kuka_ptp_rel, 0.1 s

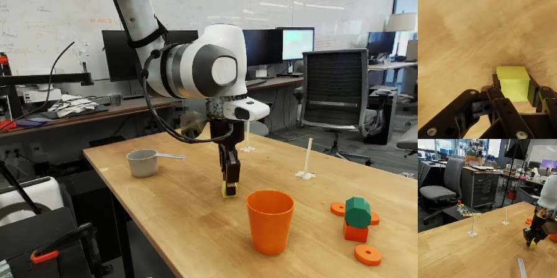R joints -2 25 11 -131 -12 155 46, 521 98 21, 0 0 -100, 45 89 0, 34. Camera 194 -352 313, 50 81 -30, 84 -54 -5

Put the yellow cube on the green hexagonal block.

PTP_REL {A1 -0.73, A2 -2.15, A3 0.72, A4 -0.22, A5 1.00, A6 -1.77, A7 -0.98}
GRIP(0.4)
